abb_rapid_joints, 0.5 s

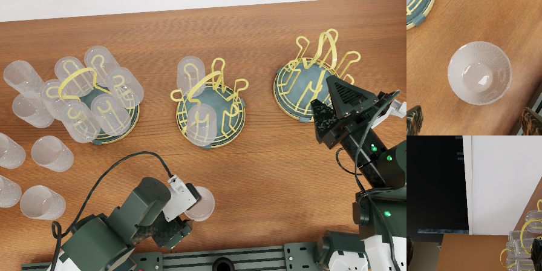R joints -10 38 31 7 -35 90, 283 -197 338, 90 43 1, 1 0 -100, 93. L joints -47 39 36 -54 6 8, 120 93 155, 30 -47 -83, -83 -55 1, 79. Camera 15 32 903, 34 0 -94, -6 -100 -2
T_ROB_R: MoveAbsJ [-9.9,37.8,30.8,7.1,-35.4,90.3], vmax, fine, tool0;
T_ROB_R: g_MoveTo 92.8;
T_ROB_L: MoveAbsJ [-46.8,39.2,36.2,-54.1,6.2,7.9], vmax, fine, tool0;
T_ROB_L: g_MoveTo 78.8;

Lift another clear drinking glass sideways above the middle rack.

T_ROB_R: g_MoveTo 92.9;
T_ROB_L: MoveAbsJ [-54.4,35.8,32.8,-52.7,0.4,-0.4], vmax, fine, tool0;
T_ROB_L: g_MoveTo 78.1;
